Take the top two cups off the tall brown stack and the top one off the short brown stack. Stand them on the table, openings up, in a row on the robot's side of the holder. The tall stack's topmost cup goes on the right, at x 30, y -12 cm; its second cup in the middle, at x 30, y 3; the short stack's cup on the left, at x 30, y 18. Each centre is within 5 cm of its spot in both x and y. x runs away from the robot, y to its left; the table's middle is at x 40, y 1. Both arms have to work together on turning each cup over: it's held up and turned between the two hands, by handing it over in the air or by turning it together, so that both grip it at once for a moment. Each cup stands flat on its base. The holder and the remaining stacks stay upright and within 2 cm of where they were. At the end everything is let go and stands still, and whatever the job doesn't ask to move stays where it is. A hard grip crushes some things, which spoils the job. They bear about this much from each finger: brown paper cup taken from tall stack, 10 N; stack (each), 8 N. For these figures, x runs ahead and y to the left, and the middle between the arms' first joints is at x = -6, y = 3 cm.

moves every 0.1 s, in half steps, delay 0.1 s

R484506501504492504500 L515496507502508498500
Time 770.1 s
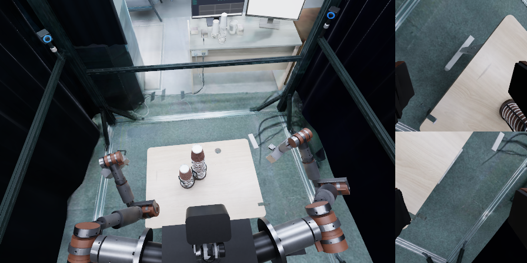C558 R604799392497597525574485566072e650778333 L377808376495595529570483569072e415791309

R472514498505486508500 L535492513504516496500
R446526494509474515500 L564484525508528495500
R420536493514462519500e510526455 L589476538513540491500e494504498
R409542486516458521500e511530443 L601468539515546491500e486504501
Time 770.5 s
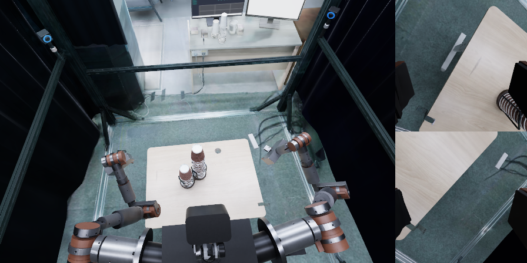C558 R594802393483594531563486576072e650782327 L387805381503594535581477554072e416790309

R404544478518456524500 L603466535515548493500
R400542470522458524500 L608462531513548493500
R399540461524458522500 L608456527512548495500e492490521
R399534455526460520500 L608452523512548497500e484490525
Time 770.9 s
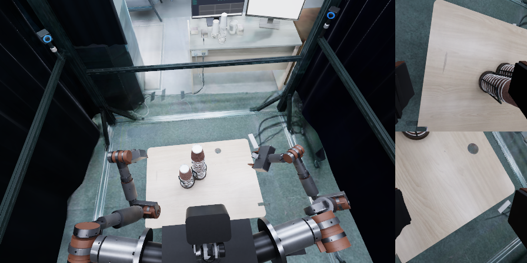C558 R572810389455581538538479590072e650789313 L410798389522589540593469519072e416789312

R398532449530462521500 L605452517510546499500
R399526439535466517500 L607448513510544501500
R401522432535470517500 L607446511510544503500e493474542
R406512424537472515500 L608446507507542507500e484468547
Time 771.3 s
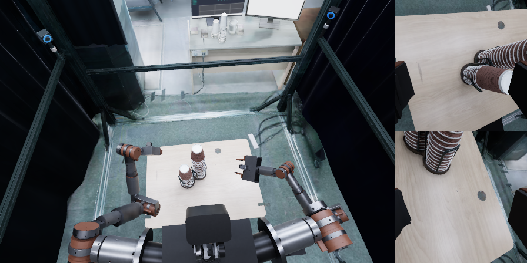C558 R549814379433561542516457589072e647795295 L434787393536586536593469482072e416784319

R411508418537476513500 L604448503507540511500
R415498413537478513500 L606446503509540513500
R419490407539480511500 L608444501509540513500e507444555
R424486403539484511500 L609444497509538515500e503436558
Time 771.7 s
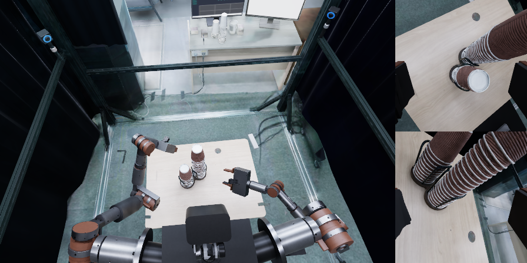C558 R527811360419536546507428569072e646797279 L461774394539587529583479449072e418773330

R428484402537484511500 L602448499510534521500
R432480400535486509500e516490503 L602454499510534519500
R436478400538488507500 L603460497511536517500e523424542
R451484420530490504500 L584482499509532513500e501438538
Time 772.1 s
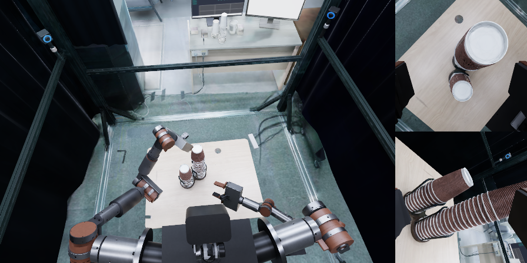C558 R514806342413517547509412547072e647795275 L480766393534591526571494430072e422761339

R463490441522492504500 L562502505507528509500
R481496468512494503500 L538518503502518504500
R493504487 L520526500500508502500
R498504496 L510522499e467494515
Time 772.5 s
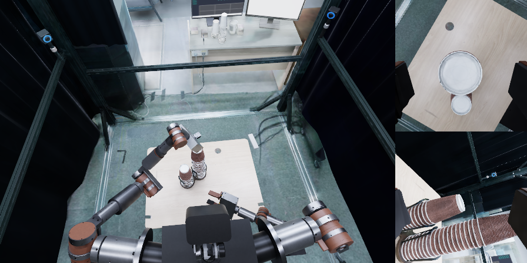C558 R507803332411507545510407535072e647795277 L492768395533591524558500419072e422753344

R500506498 L502514496e456488520
R500506498 L494506501
R502506498
R502506498 L502498496
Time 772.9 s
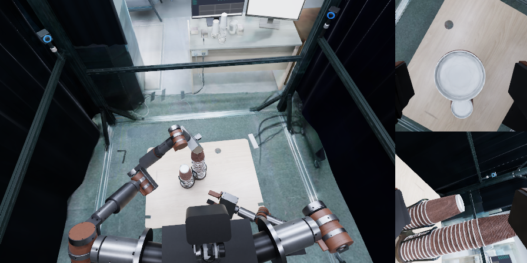C558 R507803332411507545510407535072e647795277 L492771395532592523558501418072e417752346

R500506498 L502496496
R500504498 L502496498
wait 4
L500506500
L500512502
L498524506
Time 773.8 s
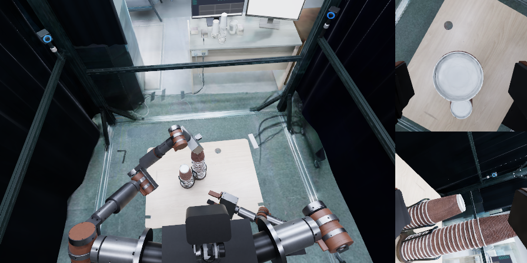C558 R507804332411507545510407535072e647795277 L493771394533591523557500418072e416753346

L498536506e469504505
L498540504e465504507
L494540503
L498532502
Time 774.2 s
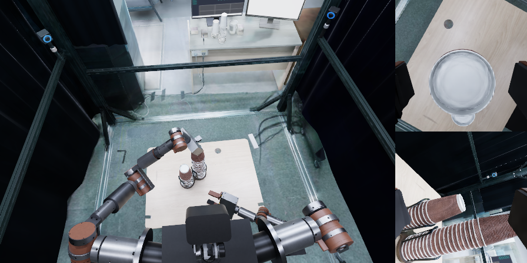C558 R507804332411507545510407535072e647795277 L492778396533591523557500418072e413754346

L500526500
L498518500e482500504
L498512500e479494508
L498504502500500500490
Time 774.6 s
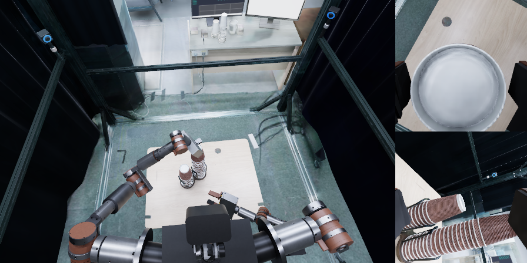C558 R507804332411507545510407535072e647795277 L492783395533592523557500418072e411756346

L500500500500500500490
hold
hold
hold
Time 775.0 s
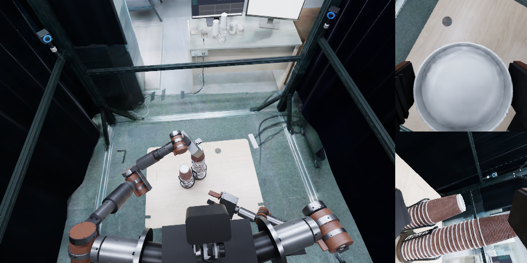C558 R507804332411507545510407535072e647795277 L492784395533591523557500418064e410755346

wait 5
L500494500
L500486500
L500460500
L500436500
L502412502e506440525
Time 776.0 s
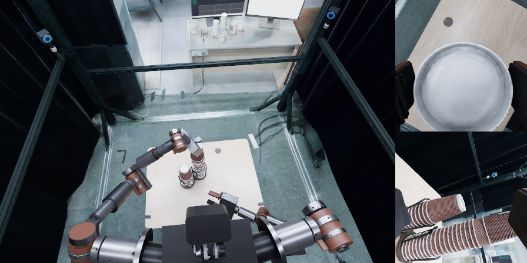C558 R507804332411507545510407535072e647795277 L492776395532592523557500418064e411750348

L502396502e510430525
L510402495507500493500
L525412484509498487500
L543448465514496475500
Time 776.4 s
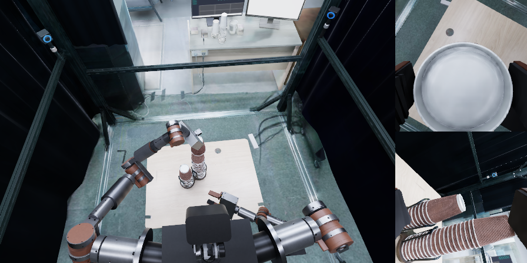C558 R507804332411507545510407535072e647795277 L494757394536590526558500418064e412743351

L558476451521496462500
L551522444522494458500
L543552445522494454500
L522586450520494454500e439668393
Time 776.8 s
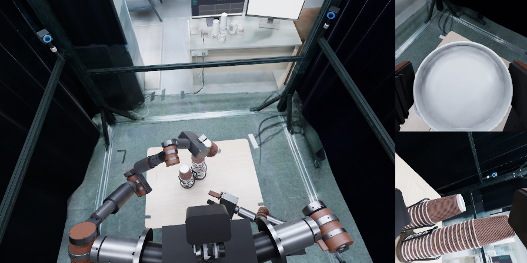C558 R507804332411507545510407535072e647795277 L507755383562566543561495421064e408764339

L508602451518494453500
L488616455515494459500
L476620456513494461500
R498502506 L466622455513494465500e440600286
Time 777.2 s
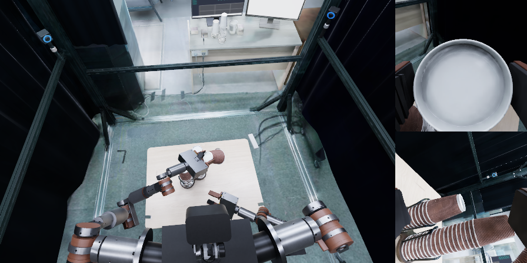C558 R507804332411507545510407535072e647795278 L507775374578532554560485422064e394794306

R495502510 L460620454515494469500e453566291
R493504515 L460614447513494467500
R492506519 L463608443515496469500
R492506521 L469598439510498471500
